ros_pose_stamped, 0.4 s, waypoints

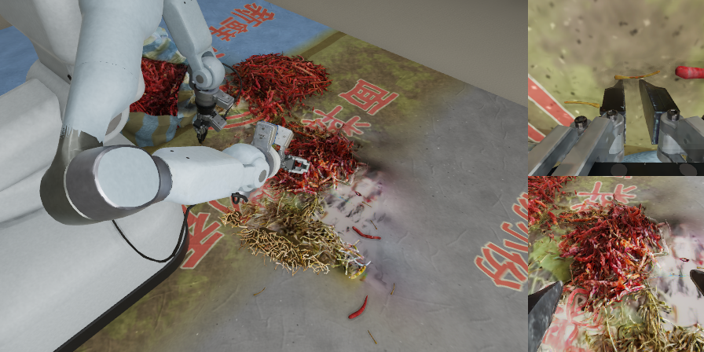R 297 -338 226, 79 21 -58, 26 -97 0, 101. L 323 87 12, -6 20 -98, -96 -28 0, 14. Camera -344 -845 990, 51 48 -72, 69 -73 0
right_pose: {position: {x: 0.2970, y: -0.3379, z: 0.2259}, orientation: {x: -0.881, y: -0.117, z: -0.455, w: 0.059}}
right_gripper: {position: 0.1014}
left_pose: {position: {x: 0.3227, y: 0.0871, z: 0.0122}, orientation: {x: -0.795, y: 0.598, z: 0.084, w: 0.061}}
left_gripper: {position: 0.0137}

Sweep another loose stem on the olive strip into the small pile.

left_pose: {position: {x: 0.3318, y: 0.0765, z: 0.0117}, orientation: {x: -0.772, y: 0.629, z: 0.067, w: 0.059}}
left_gripper: {position: 0.0144}
